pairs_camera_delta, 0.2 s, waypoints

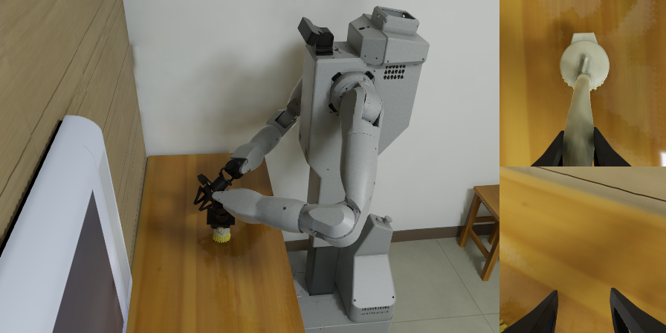R -209 160 1948, -71 70 -6, -53 -47 71, 43. L -112 228 1804, -8 52 85, 100 2 7, 22. Camera 1343, 0 -83 -56

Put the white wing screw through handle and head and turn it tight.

R: grip=+1 | L: position x=+10 y=+8 z=+5 rotation rx=+0.4 ry=-3.0 rz=-2.7 grip=-22
